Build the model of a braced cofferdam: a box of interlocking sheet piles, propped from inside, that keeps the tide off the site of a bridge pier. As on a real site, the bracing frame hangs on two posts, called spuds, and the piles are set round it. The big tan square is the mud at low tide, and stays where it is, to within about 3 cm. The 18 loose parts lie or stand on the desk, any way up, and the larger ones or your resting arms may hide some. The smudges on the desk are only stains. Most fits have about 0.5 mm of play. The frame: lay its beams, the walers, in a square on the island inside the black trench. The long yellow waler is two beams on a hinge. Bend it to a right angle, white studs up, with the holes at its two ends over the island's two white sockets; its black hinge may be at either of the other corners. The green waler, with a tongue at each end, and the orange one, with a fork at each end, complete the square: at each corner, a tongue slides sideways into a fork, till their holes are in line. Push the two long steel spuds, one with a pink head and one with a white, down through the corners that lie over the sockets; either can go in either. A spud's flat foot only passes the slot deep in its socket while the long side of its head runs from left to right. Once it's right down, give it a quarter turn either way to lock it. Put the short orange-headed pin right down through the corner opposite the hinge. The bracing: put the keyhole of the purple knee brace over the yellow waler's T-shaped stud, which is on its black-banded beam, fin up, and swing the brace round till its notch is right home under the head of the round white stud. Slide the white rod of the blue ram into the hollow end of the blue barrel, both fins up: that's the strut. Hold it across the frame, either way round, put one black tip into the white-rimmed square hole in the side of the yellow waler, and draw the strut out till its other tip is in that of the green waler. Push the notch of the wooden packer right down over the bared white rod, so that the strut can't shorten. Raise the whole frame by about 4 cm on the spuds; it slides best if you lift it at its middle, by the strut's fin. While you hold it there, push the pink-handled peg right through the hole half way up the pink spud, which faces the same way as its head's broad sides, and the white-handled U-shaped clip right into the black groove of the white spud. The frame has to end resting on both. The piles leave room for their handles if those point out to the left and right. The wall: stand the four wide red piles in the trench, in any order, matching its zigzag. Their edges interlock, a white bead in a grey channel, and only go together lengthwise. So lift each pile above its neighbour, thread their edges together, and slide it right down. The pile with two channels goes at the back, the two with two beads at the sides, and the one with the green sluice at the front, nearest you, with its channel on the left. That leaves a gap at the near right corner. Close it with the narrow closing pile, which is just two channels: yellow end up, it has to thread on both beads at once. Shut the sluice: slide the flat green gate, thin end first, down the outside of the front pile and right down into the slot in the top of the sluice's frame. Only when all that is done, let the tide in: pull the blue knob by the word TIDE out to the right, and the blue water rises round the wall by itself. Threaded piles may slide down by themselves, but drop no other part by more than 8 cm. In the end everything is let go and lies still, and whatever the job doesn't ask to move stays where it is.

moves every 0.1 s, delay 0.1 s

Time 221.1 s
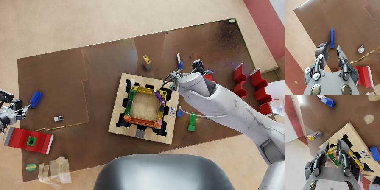C574 R534726333482587546546549426025e604655253 L367734306526569568593501463026e372629218

R504502505496517508500e497500502
R504501507497517508500e497498503
R505499508498516507500
R505498508498517508500
